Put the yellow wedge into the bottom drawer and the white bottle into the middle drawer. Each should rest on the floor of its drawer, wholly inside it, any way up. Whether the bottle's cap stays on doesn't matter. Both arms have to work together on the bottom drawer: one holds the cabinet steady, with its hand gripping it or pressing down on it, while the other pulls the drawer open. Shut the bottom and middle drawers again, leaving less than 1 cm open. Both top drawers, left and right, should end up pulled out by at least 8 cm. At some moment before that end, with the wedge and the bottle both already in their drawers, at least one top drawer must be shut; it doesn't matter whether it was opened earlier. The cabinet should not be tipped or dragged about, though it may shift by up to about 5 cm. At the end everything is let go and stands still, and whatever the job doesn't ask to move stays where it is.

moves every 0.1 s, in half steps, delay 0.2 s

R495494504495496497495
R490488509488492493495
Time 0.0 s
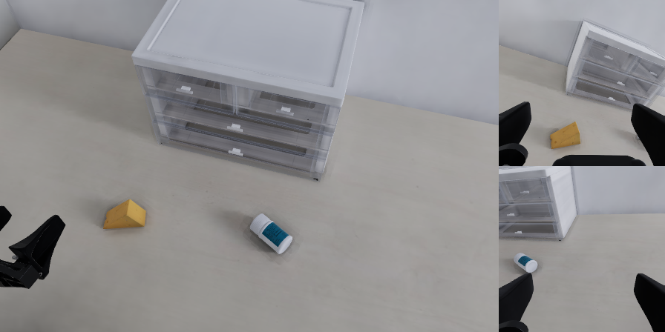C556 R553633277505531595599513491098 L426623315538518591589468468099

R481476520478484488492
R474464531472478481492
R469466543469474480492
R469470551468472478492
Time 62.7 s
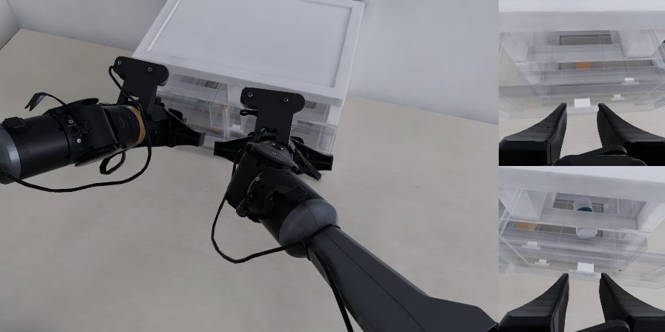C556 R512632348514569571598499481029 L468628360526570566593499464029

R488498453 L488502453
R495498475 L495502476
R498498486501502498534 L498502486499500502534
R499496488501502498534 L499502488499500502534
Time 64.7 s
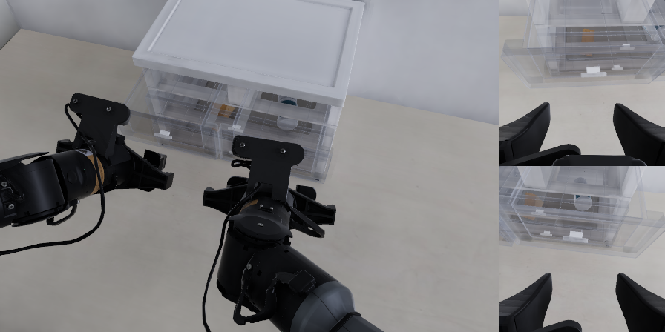C556 R510628328514568572598500481062 L459626342525570566594500465061

R504498484 L490500482
R503500489 L494502487
R503500495 L500502492
L500504494
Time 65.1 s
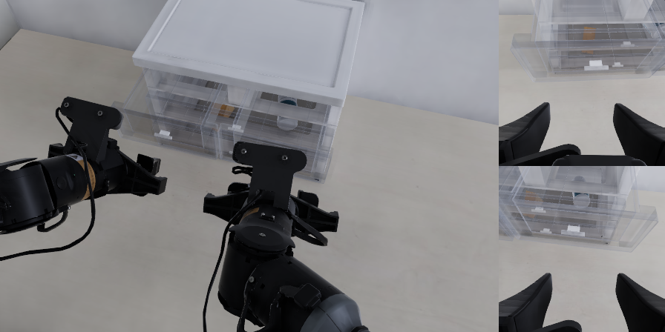C556 R511628326514568572598500481062 L457625341525570566594500465061

L503504495
L503504495
L503502495
L501502496
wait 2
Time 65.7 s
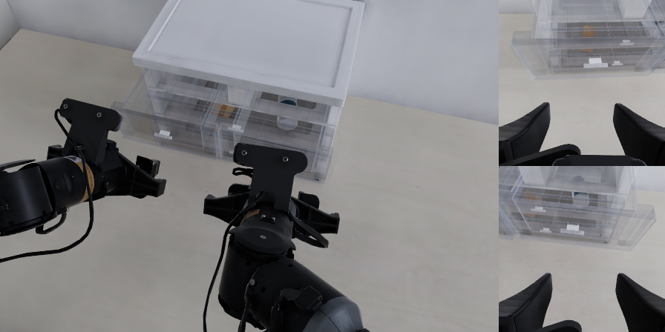C556 R511628326514568572598500481062 L457625340525571566593499464061

hold
hold
hold
hold
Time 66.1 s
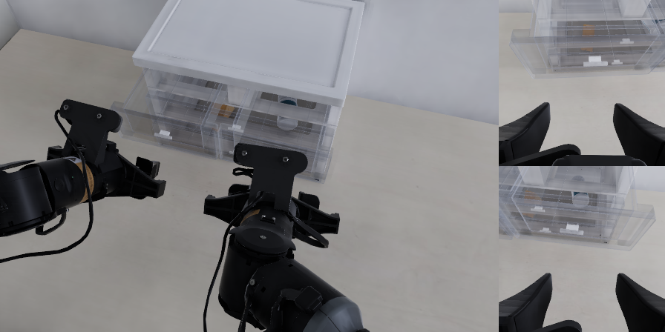C556 R511628326514568572598500481062 L457625340525571566593499464061

hold
hold
hold
hold
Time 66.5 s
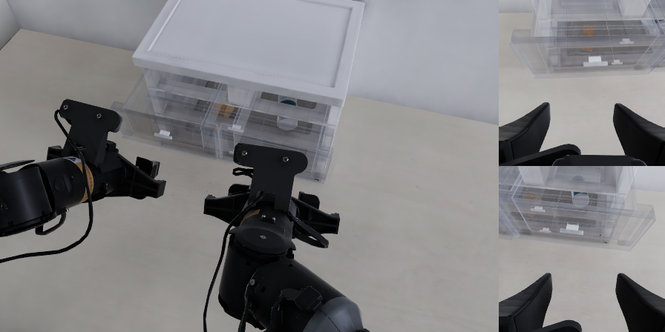C556 R511628326514568572598500481062 L457625340526571566593499464061

hold
hold
hold
hold
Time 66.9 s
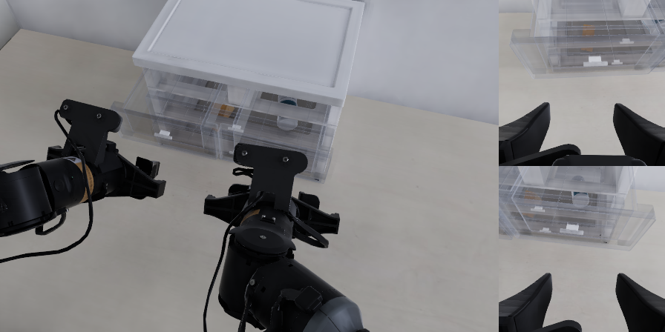C556 R511628326514568572598500481062 L457625340526571566593499464061

done
